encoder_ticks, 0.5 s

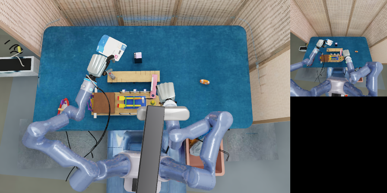R joints 72 -84 73 -131 37 113 -108, 363 -66 297, -17 19 -97, 94 32 -10, 28, tips -34 82 131, -32 134 132, -28 83 92, -42 84 79, -72 98 93. L joints -49 -59 -20 -104 58 55 8, 501 197 331, 19 -65 -74, 87 -23 43, 31, tips 17 80 124, 15 133 127, 15 85 84, 29 85 71, 58 99 87. Camera 167 9 1422, 17 1 -99, 6 -100 0
2872,1097,2876,560,2465,3335,815,28,-34,82,131,-32,134,132,-28,83,92,-42,84,79,-72,98,93,1495,1376,1823,862,2703,2679,2134,31,17,80,124,15,133,127,15,85,84,29,85,71,58,99,87

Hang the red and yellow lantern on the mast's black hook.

3044,921,2634,673,2327,3482,1067,0,-34,82,131,-32,133,132,-28,83,92,-42,84,79,-72,97,93,1495,1376,1823,862,2703,2679,2134,34,17,80,124,14,133,126,15,85,84,29,85,71,58,99,87
